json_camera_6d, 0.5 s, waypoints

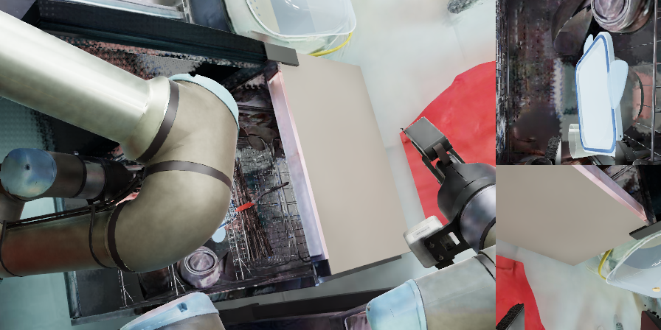R 237 -15 656, -6 -40 92, -62 -70 -35, 88. L -191 40 1038, 52 10 85, -83 28 47, 45. Camera 1222, 67 -29 -68
{"right": {"position": [0.237, -0.015, 0.656], "rotation": [-0.780, 0.592, 0.201, -0.622, -0.702, -0.347], "gripper": 0.088}, "left": {"position": [-0.191, 0.040, 1.038], "rotation": [0.190, 0.955, -0.228, -0.835, 0.280, 0.474], "gripper": 0.045}}

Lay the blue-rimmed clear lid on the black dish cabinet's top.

{"right": {"position": [0.237, -0.015, 0.656], "rotation": [-0.780, 0.592, 0.201, -0.622, -0.702, -0.347], "gripper": 0.088}, "left": {"position": [-0.198, 0.045, 1.114], "rotation": [0.284, 0.950, -0.127, -0.684, 0.294, 0.668], "gripper": 0.040}}
